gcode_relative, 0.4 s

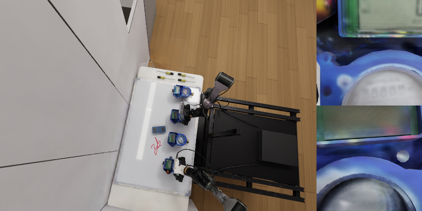R 196 -123 93, 46 1 -89, -1 -100 -2, 100. L 187 266 91, 47 0 -88, -1 -100 0, 100. Camera 342 119 1288, 4 -24 -97, -99 -16 0

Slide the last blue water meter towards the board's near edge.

T1 G91 G1 X1.2 Y5.1 Z27.7 A-0.5 B-0.1 C-0.1 S100.2
T2 G91 G1 X1.3 Y-4.4 Z18.9 A0.1 B0.1 C0.0 S100.4
